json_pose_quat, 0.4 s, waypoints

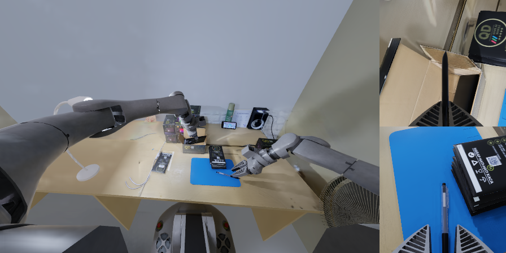R 283 -248 56, 17 50 -85, 94 -33 0, 30. L 506 -29 150, 41 -27 -87, -90 -23 -36, 4. Base. Camera -114 24 644, 84 0 -54, 0 -100 0
{"right": {"position": [0.283, -0.248, 0.056], "rotation": [0.160, -0.786, -0.554, -0.223], "gripper": 0.030}, "left": {"position": [0.506, -0.029, 0.150], "rotation": [0.031, -0.744, 0.618, -0.252], "gripper": 0.004}, "base": [0.000, 0.000, 0.000]}

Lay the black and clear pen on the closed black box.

{"right": {"position": [0.284, -0.240, 0.036], "rotation": [0.160, -0.785, -0.557, -0.219], "gripper": 0.032}, "left": {"position": [0.516, -0.022, 0.129], "rotation": [-0.002, -0.663, 0.703, -0.258], "gripper": 0.000}}
